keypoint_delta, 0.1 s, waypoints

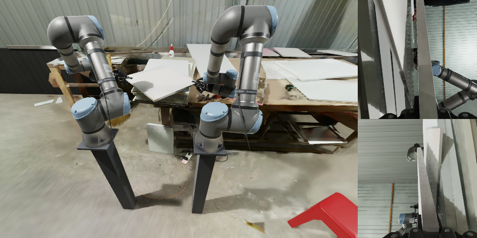R 115 506 1090, -87 -3 50, -2 100 1, 17. L -374 490 1116, 99 3 -11, 2 -100 -4, 17. Camera 1483, 0 62 78, 100 0 0

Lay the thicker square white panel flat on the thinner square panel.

R500504501500519500500485500 L500505501500517501500483499
